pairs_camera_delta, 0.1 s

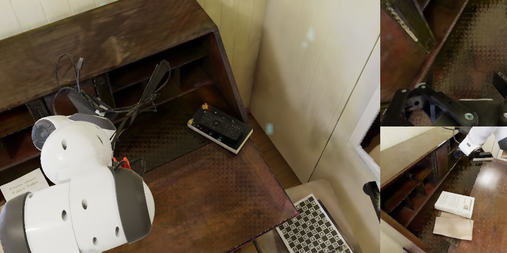R -256 14 1279, 19 -2 98, 84 52 -15, 84. Camera 1198, 0 -56 -83

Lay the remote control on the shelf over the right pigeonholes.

position x=+42 y=+18 z=-18 rotation rx=-5.0 ry=+0.2 rz=+6.8
